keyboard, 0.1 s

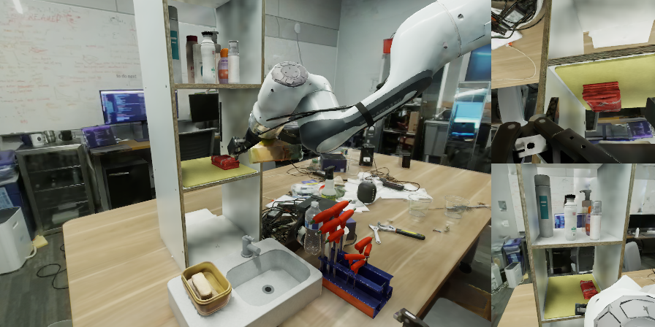R 9 201 761, -22 68 70, -95 1 -31, 81. Camera 596, 0 28 96, 100 0 0

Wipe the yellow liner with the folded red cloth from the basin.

-
